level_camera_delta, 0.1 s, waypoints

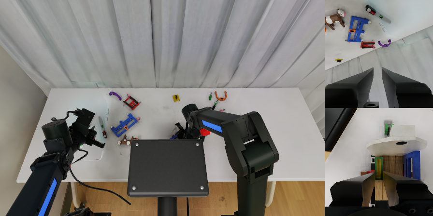R 90 794 280, -25 96 -14, -54 -1 84, 14. L -270 642 308, 10 65 75, -90 -26 34, 14. Camera 852, 0 85 52, 100 0 0

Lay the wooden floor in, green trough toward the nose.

R500502502500501500486 L501500500500500500499
